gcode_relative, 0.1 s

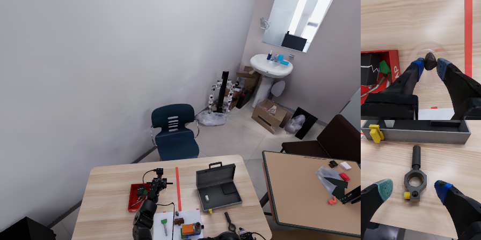R 153 -305 42, 87 17 -46, 19 -98 0, 63. L 457 123 101, 49 -5 -87, -10 -100 0, 20. Camera -103 26 1256, 70 -5 -71, -8 -100 -1

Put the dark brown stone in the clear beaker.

T1 G91 G1 X0.0 Y0.0 Z0.0 A0.0 B0.0 C0.0 S63.9
T2 G91 G1 X0.0 Y0.0 Z0.0 A0.0 B0.0 C0.0 S10.8
